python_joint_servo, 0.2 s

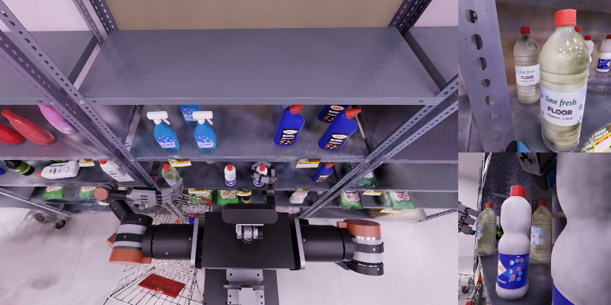R joints 114 -102 8 71 -72 -83 3, 402 -49 172, 14 99 7, -86 8 51, 0, tips -99 -76 128, -80 -81 110, -55 -96 105, -31 -113 103. L joints -86 -57 -143 102 -133 -130 -53, 324 467 128, 94 -3 -34, 9 -94 34, 144, tips -104 36 147, -156 203 128, -127 221 126, -95 235 127. Camera -104 43 1227, 50 3 -86, 1 -100 -2
right.servo_j([1.986, -1.785, 0.137, 1.248, -1.250, -1.452, 0.052])
right.gripper.move(0.000)
right.move_thumb(-0.099, -0.076, 0.128)
right.move_index(-0.080, -0.081, 0.110)
right.move_middle(-0.055, -0.096, 0.105)
right.move_ring(-0.031, -0.113, 0.103)
left.servo_j([-1.494, -0.999, -2.503, 1.787, -2.313, -2.261, -0.919])
left.gripper.move(0.144)
left.move_thumb(-0.104, 0.036, 0.147)
left.move_index(-0.156, 0.203, 0.128)
left.move_middle(-0.127, 0.221, 0.126)
left.move_ring(-0.095, 0.235, 0.127)

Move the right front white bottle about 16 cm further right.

right.servo_j([1.962, -1.753, 0.158, 1.293, -1.271, -1.498, 0.032])
right.move_thumb(-0.098, -0.076, 0.127)
right.move_ring(-0.031, -0.114, 0.104)
left.servo_j([-1.393, -1.007, -2.441, 1.842, -2.348, -2.167, -0.847])
left.gripper.move(0.138)
left.move_thumb(-0.104, 0.037, 0.147)
left.move_index(-0.151, 0.196, 0.132)
left.move_middle(-0.123, 0.215, 0.130)
left.move_ring(-0.091, 0.229, 0.130)
